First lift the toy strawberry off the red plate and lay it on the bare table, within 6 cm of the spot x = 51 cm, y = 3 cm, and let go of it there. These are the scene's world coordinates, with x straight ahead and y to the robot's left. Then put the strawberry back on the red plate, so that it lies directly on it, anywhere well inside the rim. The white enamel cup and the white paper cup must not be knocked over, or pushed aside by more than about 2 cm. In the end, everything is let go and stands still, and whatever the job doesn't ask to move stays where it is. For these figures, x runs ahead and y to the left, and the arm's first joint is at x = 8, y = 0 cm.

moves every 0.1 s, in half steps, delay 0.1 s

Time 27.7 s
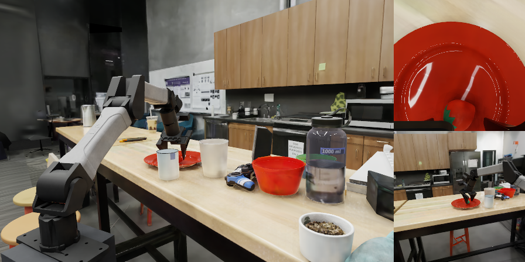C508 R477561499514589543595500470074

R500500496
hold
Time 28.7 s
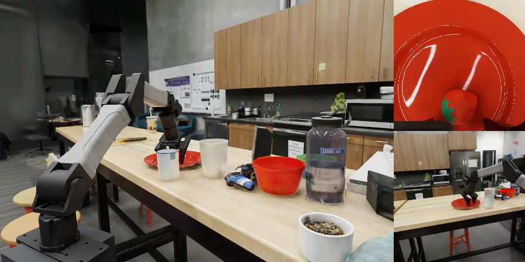C508 R475564493512592538595500469074

R491334472539500487500
R491348472536500488500
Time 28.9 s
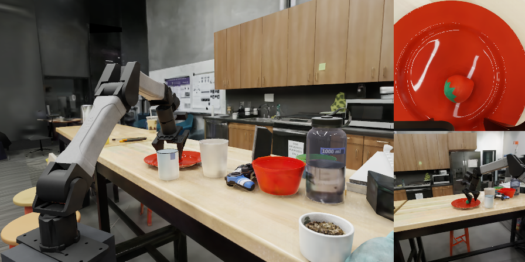C508 R473556489513590541595500469074

R492372474532500488500
R497414492524500491500
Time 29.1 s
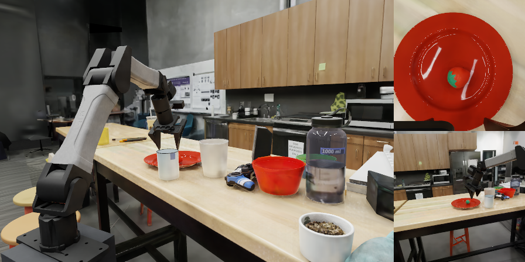C508 R472546485515587547595500469074

R500450500516500494500
R503468508511500494500
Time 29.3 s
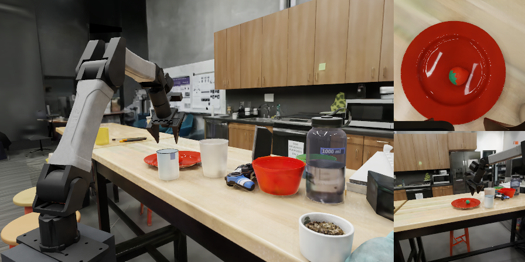C508 R472541483516585550595500469074

R503472508511500496500
R503470508511500496500
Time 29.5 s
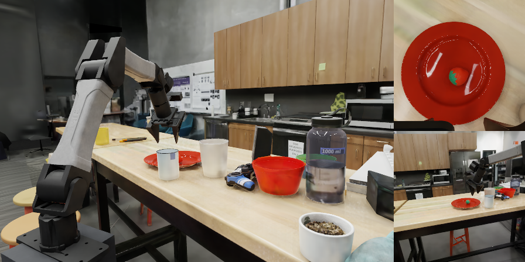C508 R472541483516585550595500469074

R503470508511500496500
R503470508511500496500
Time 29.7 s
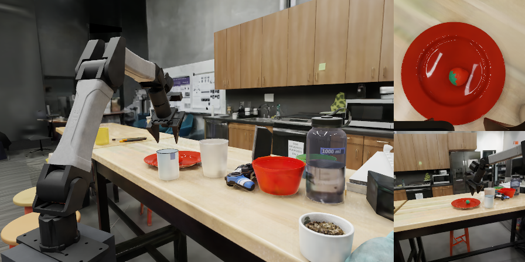C508 R472541483516585550595500469074

R502472505509500495500
R500476504506500496500
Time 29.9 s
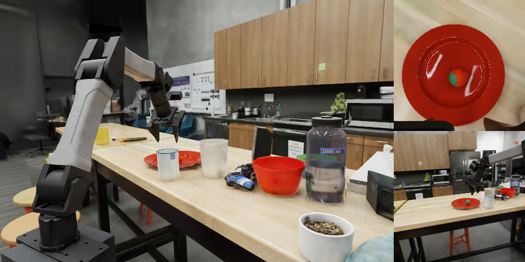C508 R472540484517584552595500469074

R501486503
hold
